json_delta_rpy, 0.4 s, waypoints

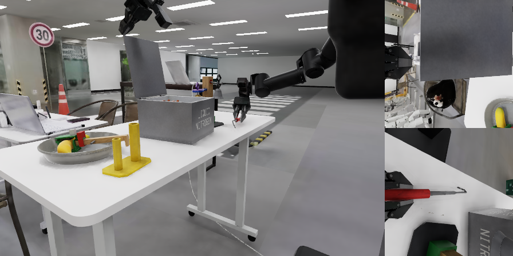R 443 -205 27, -19 70 -68, 97 26 0, 18. L 708 250 402, 74 14 -65, -18 98 0, 0. Camera -48 826 240, 59 -78 -23, -80 -60 0

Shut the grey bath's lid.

{"right": {"position": {"x": 1.2, "y": 0.5, "z": -8.0}, "rotation": {"roll": -0.1, "pitch": 0.0, "yaw": -0.2}, "grip": 0.03}, "left": {"position": {"x": 12.0, "y": 2.6, "z": -13.9}, "rotation": {"roll": 0.1, "pitch": 0.1, "yaw": 0.7}}}
